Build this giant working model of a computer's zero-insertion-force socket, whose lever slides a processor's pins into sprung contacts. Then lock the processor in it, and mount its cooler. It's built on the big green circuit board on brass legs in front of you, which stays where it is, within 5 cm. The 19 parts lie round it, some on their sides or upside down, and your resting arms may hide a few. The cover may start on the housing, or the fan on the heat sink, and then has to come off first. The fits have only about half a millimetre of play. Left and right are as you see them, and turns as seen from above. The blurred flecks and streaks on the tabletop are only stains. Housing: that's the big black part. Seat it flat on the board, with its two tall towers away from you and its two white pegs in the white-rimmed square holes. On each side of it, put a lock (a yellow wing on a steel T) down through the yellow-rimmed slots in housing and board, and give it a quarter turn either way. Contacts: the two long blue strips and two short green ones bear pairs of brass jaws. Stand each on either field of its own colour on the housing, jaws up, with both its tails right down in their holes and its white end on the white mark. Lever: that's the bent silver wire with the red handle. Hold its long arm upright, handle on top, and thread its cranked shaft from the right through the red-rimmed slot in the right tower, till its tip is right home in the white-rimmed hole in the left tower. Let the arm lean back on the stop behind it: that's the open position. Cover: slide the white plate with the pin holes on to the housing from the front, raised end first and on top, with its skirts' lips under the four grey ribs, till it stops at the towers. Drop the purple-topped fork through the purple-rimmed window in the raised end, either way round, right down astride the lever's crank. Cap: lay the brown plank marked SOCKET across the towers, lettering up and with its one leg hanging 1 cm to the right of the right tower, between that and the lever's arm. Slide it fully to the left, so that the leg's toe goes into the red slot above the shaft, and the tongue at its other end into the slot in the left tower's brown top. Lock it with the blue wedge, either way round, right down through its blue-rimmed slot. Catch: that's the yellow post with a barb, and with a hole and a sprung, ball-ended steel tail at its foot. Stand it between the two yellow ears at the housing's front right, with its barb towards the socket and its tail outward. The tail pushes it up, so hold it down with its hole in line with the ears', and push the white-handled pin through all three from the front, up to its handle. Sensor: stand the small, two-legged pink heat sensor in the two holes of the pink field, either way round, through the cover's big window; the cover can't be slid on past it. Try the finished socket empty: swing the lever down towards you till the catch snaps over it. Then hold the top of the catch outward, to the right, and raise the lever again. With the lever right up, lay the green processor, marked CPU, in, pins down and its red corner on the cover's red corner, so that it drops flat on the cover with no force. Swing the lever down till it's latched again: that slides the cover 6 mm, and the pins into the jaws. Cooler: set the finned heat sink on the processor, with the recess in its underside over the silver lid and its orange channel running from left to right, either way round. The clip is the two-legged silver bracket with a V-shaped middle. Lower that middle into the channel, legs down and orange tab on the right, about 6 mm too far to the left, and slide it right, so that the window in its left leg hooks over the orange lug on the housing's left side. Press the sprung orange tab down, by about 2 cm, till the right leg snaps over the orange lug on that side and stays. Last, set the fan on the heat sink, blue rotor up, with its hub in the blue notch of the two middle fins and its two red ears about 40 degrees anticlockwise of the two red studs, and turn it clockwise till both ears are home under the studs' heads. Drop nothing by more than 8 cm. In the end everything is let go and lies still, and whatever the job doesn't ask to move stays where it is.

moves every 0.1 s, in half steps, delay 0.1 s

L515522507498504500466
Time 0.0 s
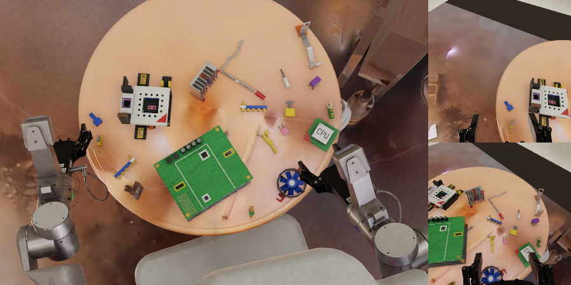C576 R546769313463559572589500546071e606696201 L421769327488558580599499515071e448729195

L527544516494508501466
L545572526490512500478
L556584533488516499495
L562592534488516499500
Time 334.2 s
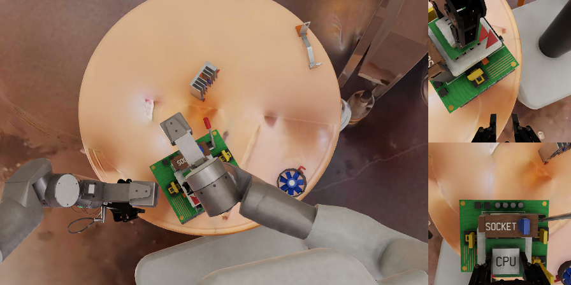C576 R488795306488597522586499551040e569730262 L457803293550587498495500400021e397689241

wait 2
R500502500
hold
R500504500
R500506500
R500508502e504496517
R500508502e504496519
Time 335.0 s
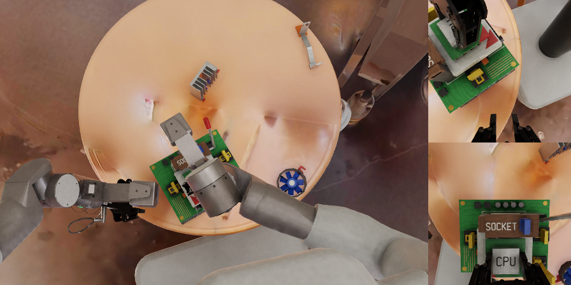C576 R488796306488597522586499551040e569730262 L457803293550587498495500400021e397689241

R500506502
R500506502
R500510500
R500510500
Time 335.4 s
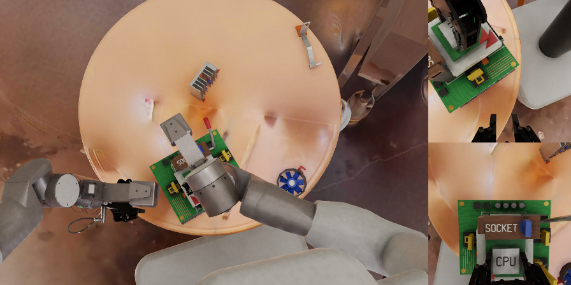C576 R488797306488597522586499551040e570729264 L457803293550587498495500400021e397689241

R500508500
hold
hold
R500500500
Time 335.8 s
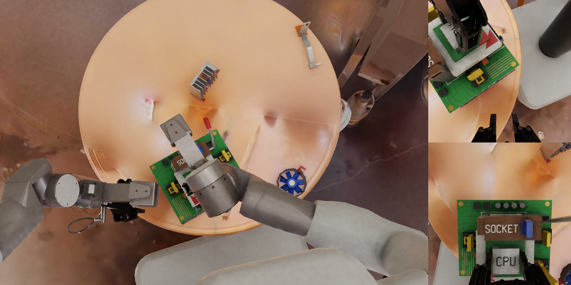C576 R488798306488597522586499551040e570729265 L457803293550587498495500400021e397689241

hold
R500498500
R502498498
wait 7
R500498500500500500514
R500498500500500500506
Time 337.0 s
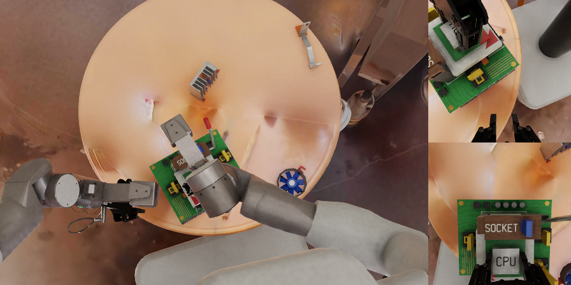C576 R488798306488597522586499551041e570729264 L457803293550587498495500400021e397689241

hold
hold
hold
hold
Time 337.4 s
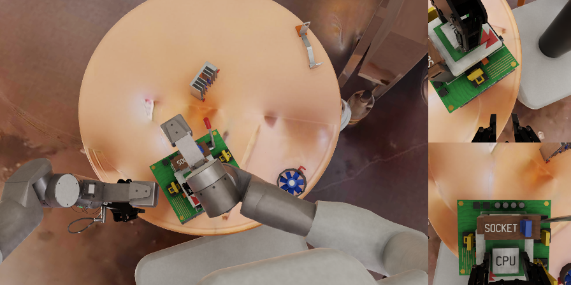C576 R488798306488597522586499551046e570729264 L457803293550587498495500400021e397689241

R500494498
R501488496
R501484496
R501480496
R501474494
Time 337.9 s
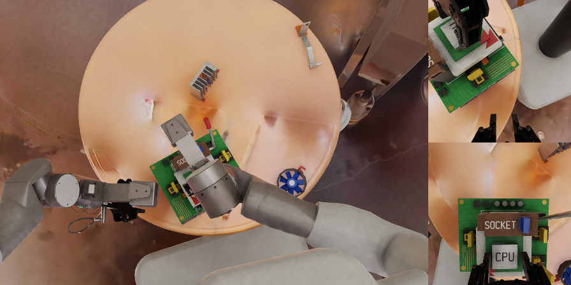C576 R489795306488597522586499551046e571730263 L457803293550587498495500400021e397689241

R502470492
R498448500505494507500
R496430509510488512500e535494518
R502402521517480516500e556486533
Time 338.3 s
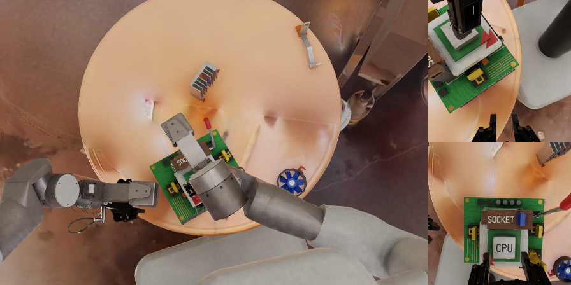C576 R489787305485596523584500554046e574729263 L457803293550587498495500400021e397689241

R504380529522474519500
R502386537530466529500
R505402544535458536500
R519448562530470529500e626416577
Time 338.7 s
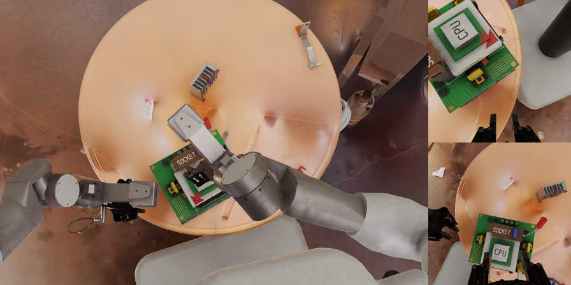C576 R488765310461586533570505571046e588724270 L457803293550587498495500400021e397689241

R524482579523484524500e596422556
R526520577503514505500
R526546567482540490500
R503542544481536494500
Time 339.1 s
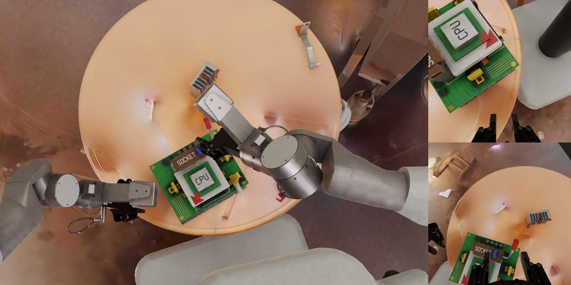C576 R493764325452578540569506572046e602715279 L457803293550587498495500400021e397689241

R497538530486524497500
R499524512492512498500
R499508504
hold
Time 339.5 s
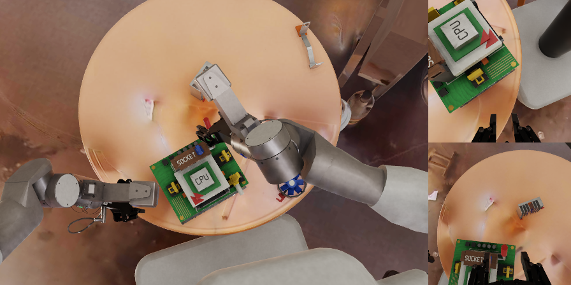C576 R493769330460583540579509560046e594720277 L457803293550587498495500400021e397689241

hold
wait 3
R498506502500500500479
R495510503500500500479
R495510505500498500487
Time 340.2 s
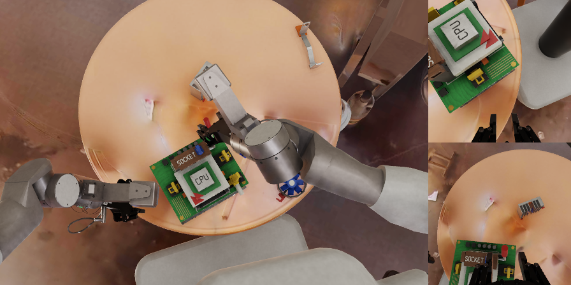C576 R493770330460583540580510560033e594720277 L457803293550587498495500400021e397689241

R493508505
R494508507
R493508503
R493508503
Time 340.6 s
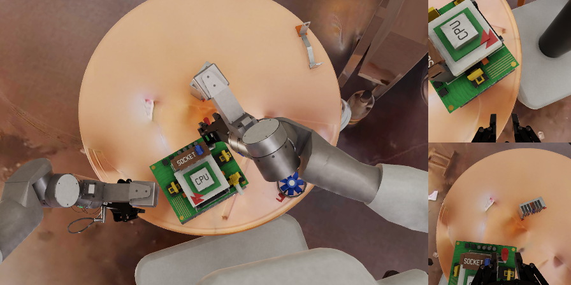C576 R492772331460583539579510560026e593720278 L457803293550587498495500400021e397689241

R493508505
R493508505
R493508505
R493508505
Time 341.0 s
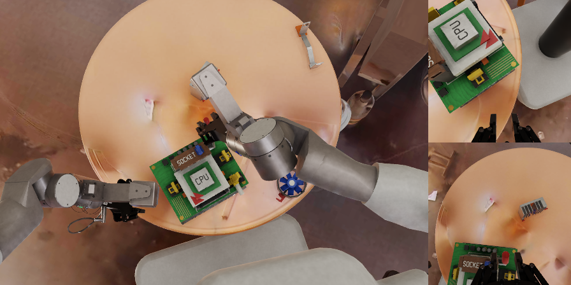C576 R491774331460583539579510560026e592720278 L457803293550587498495500400021e397689241

R495506505
R495504503
R498502502
hold
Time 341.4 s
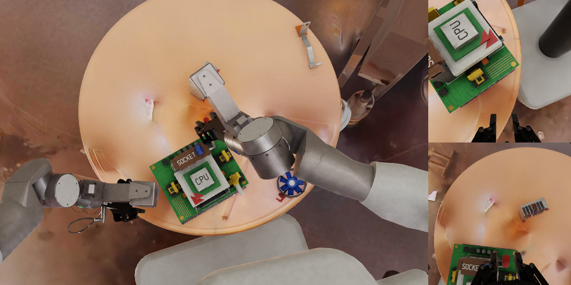C576 R490776332460583539579510560026e592720279 L457803293550587498495500400021e397689241

hold
hold
R498500502502500500481
R500500502502500500481
R500500498500500500489
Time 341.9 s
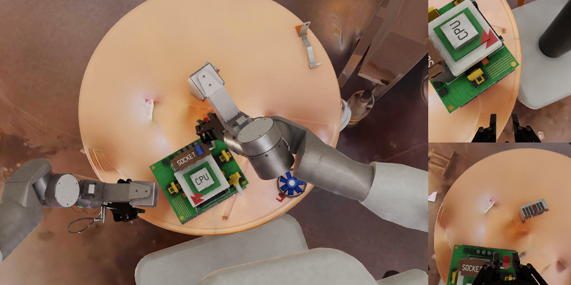C576 R490775332460582540579510560015e592720279 L457803293550587498495500400021e397689241

hold
hold
hold
R500500500500500500504
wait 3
R508496483500498498500
R515494469501496496500
R529498445500496492500
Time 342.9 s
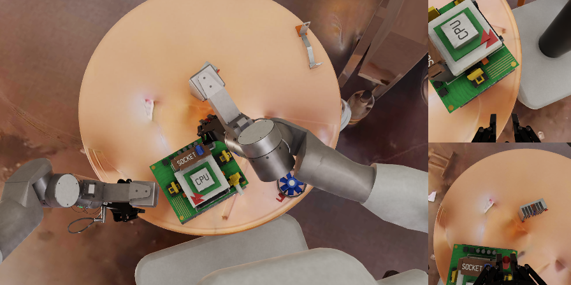C576 R491775331460582540579508560012e593720278 L457803293550587498495500400021e397689241

R538502429501496488490
R543518417499498487490
R546532412499500487504
R544550411497504487500
